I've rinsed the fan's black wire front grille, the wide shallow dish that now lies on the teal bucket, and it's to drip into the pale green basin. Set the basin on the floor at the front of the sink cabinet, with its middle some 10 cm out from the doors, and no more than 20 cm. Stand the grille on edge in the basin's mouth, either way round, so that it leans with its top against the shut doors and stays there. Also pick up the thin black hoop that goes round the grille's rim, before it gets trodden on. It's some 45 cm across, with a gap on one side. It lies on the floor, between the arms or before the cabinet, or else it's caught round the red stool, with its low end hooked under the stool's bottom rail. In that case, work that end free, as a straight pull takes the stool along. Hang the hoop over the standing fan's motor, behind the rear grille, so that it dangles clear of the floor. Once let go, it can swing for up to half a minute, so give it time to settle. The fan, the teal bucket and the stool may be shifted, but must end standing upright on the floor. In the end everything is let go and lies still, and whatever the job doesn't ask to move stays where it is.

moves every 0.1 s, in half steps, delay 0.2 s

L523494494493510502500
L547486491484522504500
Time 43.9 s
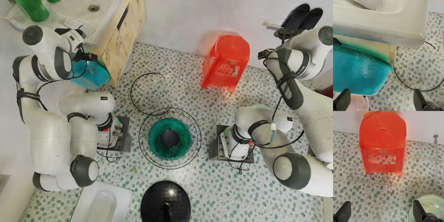C568 R639682399505588547599500490088e611632250 L398682394504589545600499494089e409662253

L577478488475532505500
L589476487472536508500
L601480482470540508500
L604484479469542507500
L608494480467542505500
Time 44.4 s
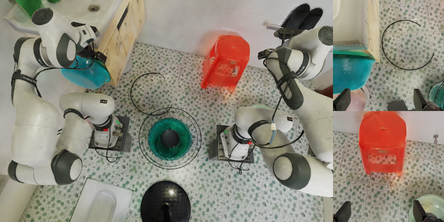C568 R639682399505588547599500490088e611632250 L417679390509597524593501464089e399646260

L613504484469542505500
L615524484470542503496
L615538484470542503500
L606564488470540503495
L598580492472540502500
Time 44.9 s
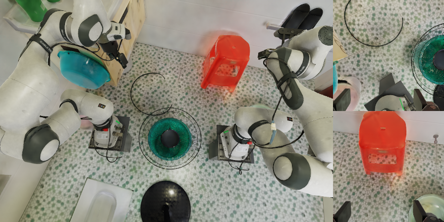C568 R639682399505588547599500490088e611632250 L446683384507599492572489431085e392622282

L578600496475540501500
L565608499477538499500
L548616502478536498500
L539622503480534496500
L525626507482532497500
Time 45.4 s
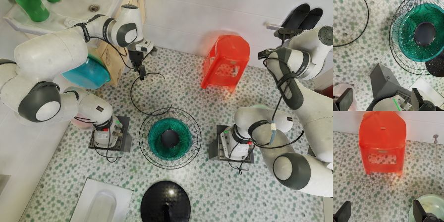C568 R639682399505588547599500490088e611632250 L466710382498594467542471414084e401607312

L520628508485532495500
L512628510487530496500
L507628511489530495500
L501628511493528494495
L497628511495526494495
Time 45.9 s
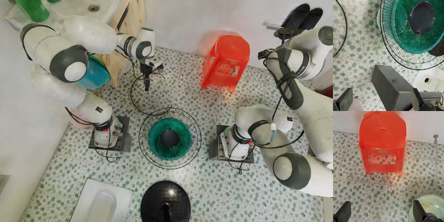C568 R639682399505588547599500490088e611632250 L469740383491589456517458411084e416605340

L490630512496526493495
L492630514498524491500
L487630517502522492500
L483628516505522491500
L481628515507520492500
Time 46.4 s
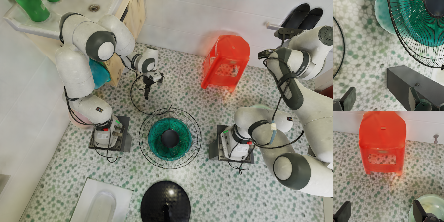C568 R639682399505588547599500490088e611632250 L466778386486589456490455411078e433618368

L477630514509518490500
L476630516513518491500
L476630516516516490500
L475630515519516491500
L473630515523514492500
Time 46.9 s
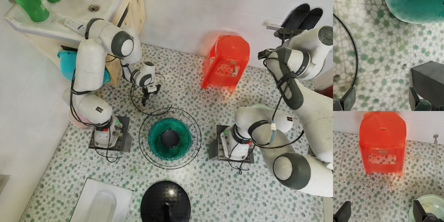C568 R639682399505588547599500490088e611632250 L460812389487594467471465411078e444641387

L473624515525512493500
L477620514525510493500
L480604513525508495495
L481592513522506496495
L489568509520504498495
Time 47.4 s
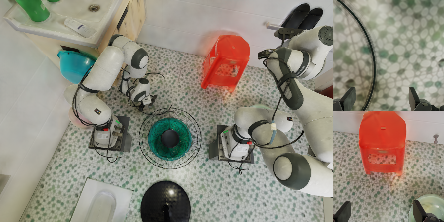C568 R639682399505588547599500490088e611632250 L454841392491599487460484410077e455668394

L493556508515502498500
L496528505509500498500
L499508504
L501496502
hold
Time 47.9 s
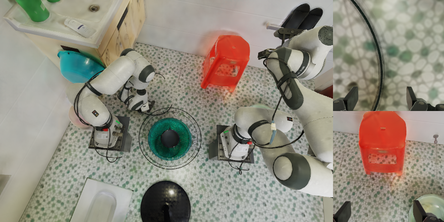C568 R639682399505588547599500490088e611632250 L451855393493600500458497409072e462687390

hold
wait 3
L499524502
L497548503
L498578508
L497588510
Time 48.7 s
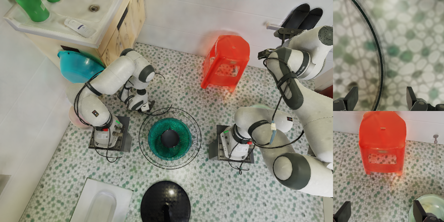C568 R639682399505588547599500490088e611632250 L451859393492600500458497409072e461691390

L499580510
L500568508
L498548506
L499538504
L499520504500500500460
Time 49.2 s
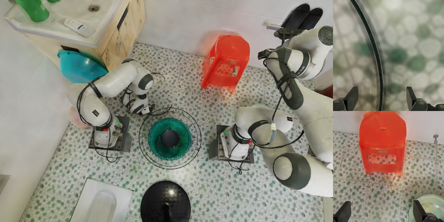C568 R639682399505588547599500490088e611632250 L450876395493600500458497409072e459707389

L501508502500500500460
L501500502500500500460
L497502495499500502460
L494500492498500501460
L496502493498500501462
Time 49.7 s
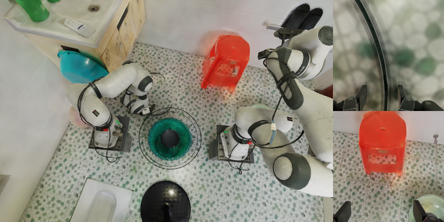C568 R639682399505588547599500490088e611632250 L451879396493600501458498409044e458710389

L496502493498500501472
L496504493498500501482
L497504495500500500492
L499504498500500500493
L499504498500500500493
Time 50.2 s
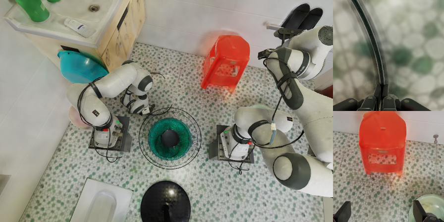C568 R639682399505588547599500490088e611632250 L450879396493600500457497410007e458709389

L499504498500500500493
L499504498
L499504498
L499504498
L499504498
L499504498
L499504498
L499482498
L500458500
L503424509
L507404519
L504402522
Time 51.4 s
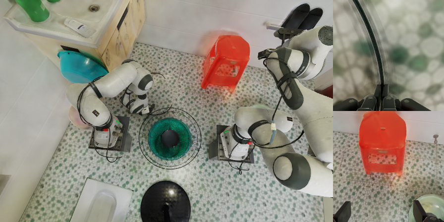C568 R639682399505588547599500490088e611632250 L450872396493600500458497410007e459703390

L502408521
L501424519
L500434515
L500464506
L499488502
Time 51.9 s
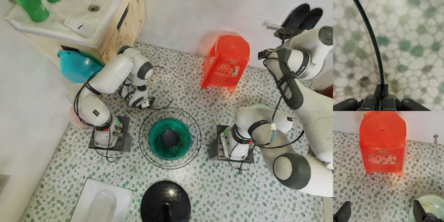C568 R639682399505588547599500490088e611632250 L451852401493600500458497410007e460684393

hold
hold
L503496505
L503496503
hold
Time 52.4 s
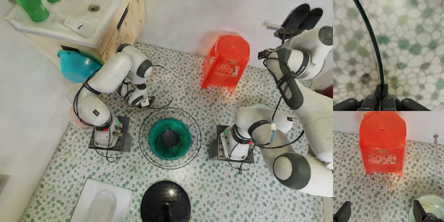C568 R639682399505588547599500490088e611632250 L451850401493600500457497410007e459680393

hold
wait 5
L517482511503498497493
L537464522508496494493
L570448531511492493493
L590450533511490493493
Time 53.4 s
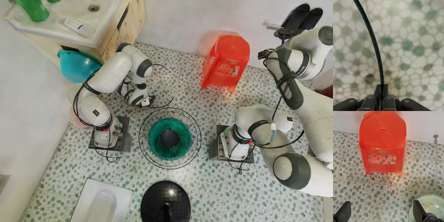C568 R639682399505588547599500490088e611632250 L454847403495600502458500409007e460678392

L609448533509490492493
L610446531507488492493
L608438522505486491493
L605434513502486492493
L601428497500488494493
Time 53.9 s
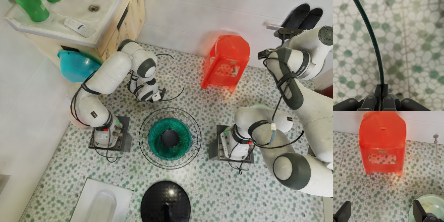C568 R639682399505588547599500490088e611632250 L480832412503599511468511406007e465665383

L601422491498488493493
L592416478495486494493
L584414469493486496493
L576410456490486497493
L571406450490488497493
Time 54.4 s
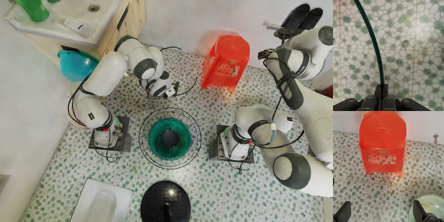C568 R639682399505588547599500490088e611632250 L508811410508599511481512403007e467648371

L561404443488488498493
L556404438485488500493
L546404430483488501493
L543404427483488501493
L536404421480488502493
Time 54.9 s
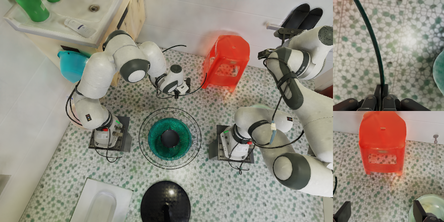C568 R639682399505588547599500490088e611632250 L527783393509600500494500400007e460629356

L533404418478488504493
L529404417475490505493
L527406416475490505493
L523408411474490505493
L519408410473490507493
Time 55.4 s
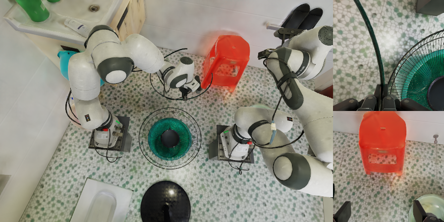C568 R639682399505588547599500490088e611632250 L536757371507598481505481402007e448617347

L513406408470488508493
L513406408470488508493
L510408405469490507493
L508410404468490509493
L506410404466488511493
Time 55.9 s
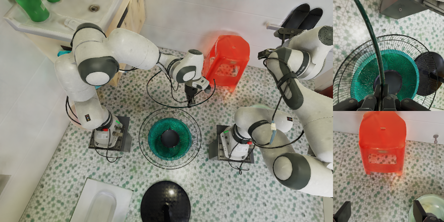C568 R639682399505588547599500490088e611632250 L539735348504591460517460410007e440611343

L506410404466488511493
L502410402466488511493
L500410402465486512494
L498410401463484512494
L496412401461484511494
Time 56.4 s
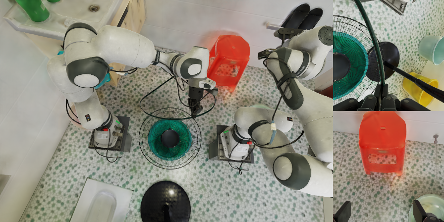C568 R639682399505588547599500490088e611632250 L539709319501573432534435432007e434608339

L495412398461484511494
L493412398461482513494
L493414398461480513494
L491416397459480513494
L491416397459478513494
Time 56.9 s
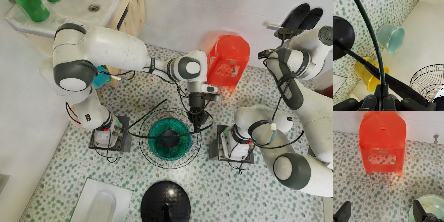C568 R639682399505588547599500490088e611632250 L538688295505548412551423461007e427606334

L491416397460476515494
L489416397460472515494
L490418395460470515494
L491426399462470516494
L492428402464470516494
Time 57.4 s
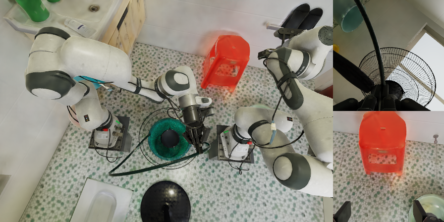C568 R639682399505588547599500490088e611632250 L535666268521514403566425503007e414604327

L496438415469472514494
L497450426474474511494
L506466445479480508494
L511474455483484507494
L511486478493490504494
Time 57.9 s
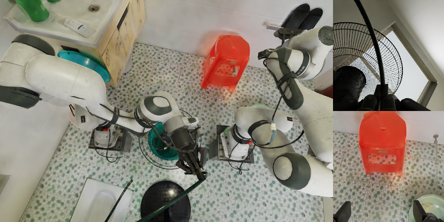C568 R639682399505588547599500490088e611632250 L533651245543492410571441539007e398604320

L506494493
L503498505
L503498503
L502496501
L502496501
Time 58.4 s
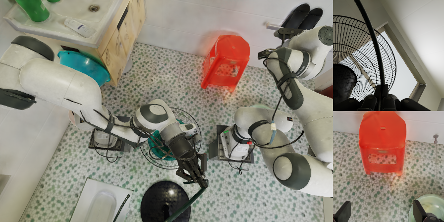C568 R639682399505588547599500490088e611632250 L534649240548489413570445546007e396605319

hold
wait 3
L515498479
L527498458
L545498434498500499494
L553496428
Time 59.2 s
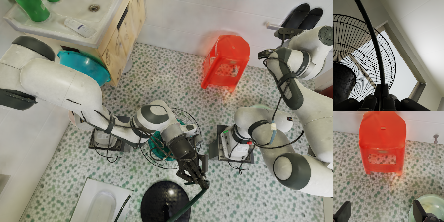C568 R639682399505588547599500490088e611632250 L536648236548488413570445546007e401605319

L557498423
L557498421498498499494
L558504419
L557512421
L552524432500498500494
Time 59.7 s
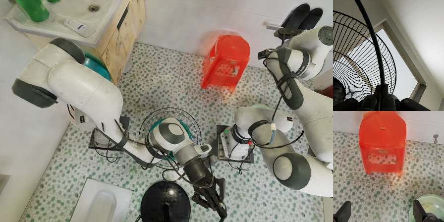C568 R639682399505588547599500490088e611632250 L548647218548486413569445547007e419605320

L545530440
L529540459
L520538475500498500494
L507536492
L500532494
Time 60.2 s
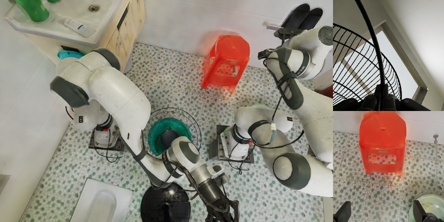C568 R639682399505588547599500490088e611632250 L559655204549485414569446548007e441612320

L499528498
L502526501
L501516498500500500534
L501506498500500500534
L499500498500500500531
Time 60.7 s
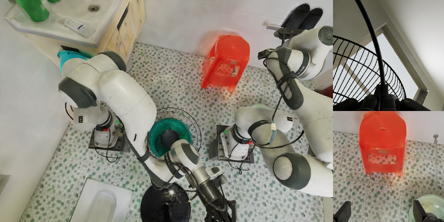C568 R639682399505588547599500490088e611632250 L559662203549485414568446549009e445613321

L501504498500500500522
L498504499500500500512
L498504499
hold
hold
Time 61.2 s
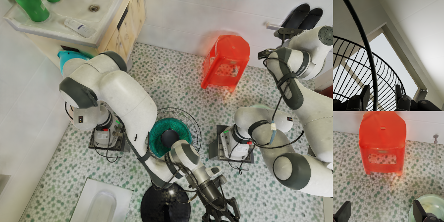C568 R639682399505588547599500490088e611632250 L559662203549485414568446549040e445614321

hold
hold
hold
hold
hold
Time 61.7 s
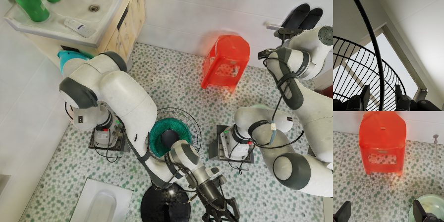C568 R639682399505588547599500490088e611632250 L559662203549485414568446549040e445614320

hold
hold
hold
hold
hold
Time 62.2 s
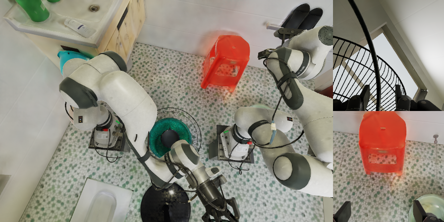C568 R639682399505588547599500490088e611632250 L559662203549485414568446549040e445614320

hold
hold
hold
hold
hold
